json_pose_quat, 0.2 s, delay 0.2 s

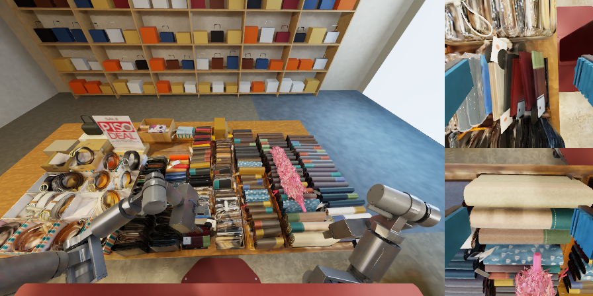R 231 -434 217, 14 0 -99, -5 100 0, 74. L 291 85 195, -1 -34 -94, -100 0 1, 74. Base. Camera 58 -1 841, 71 0 -70, 0 -100 1
{"right": {"position": [0.231, -0.434, 0.217], "rotation": [0.070, -0.024, 0.997, 0.000], "gripper": 0.074}, "left": {"position": [0.291, 0.085, 0.195], "rotation": [0.126, 0.697, -0.696, 0.118], "gripper": 0.074}, "base": [0.000, 0.000, 0.000]}

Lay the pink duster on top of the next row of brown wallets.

{"right": {"rotation": [0.071, -0.024, 0.997, -0.001]}, "left": {"rotation": [0.126, 0.697, -0.696, 0.117]}, "base": [0.019, 0.008, 0.000]}
